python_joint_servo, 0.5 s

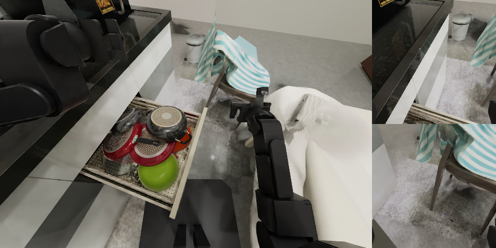R joints 3 5 -1 -112 -6 0 43, 549 -224 -75, 91 2 -41, 3 -100 0, 99. L joints 65 -51 -74 137 14 79 -82, 539 230 181, 94 4 -34, 3 -100 -2, 99. Torso joints 100. Base. Camera 219 23 323, 50 0 -87, 0 -100 0
right.servo_j([0.049, 0.093, -0.021, -1.956, -0.103, 0.009, 0.755])
right.gripper.move(0.099)
left.servo_j([1.128, -0.882, -1.299, 2.387, 0.252, 1.379, -1.427])
left.gripper.move(0.099)
torso.move(0.100)
base.move(0.000, 0.000, 0.000)

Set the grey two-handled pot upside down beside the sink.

right.servo_j([0.049, 0.094, -0.021, -1.956, -0.103, 0.018, 0.792])
base.move(0.004, -0.002, -0.005)
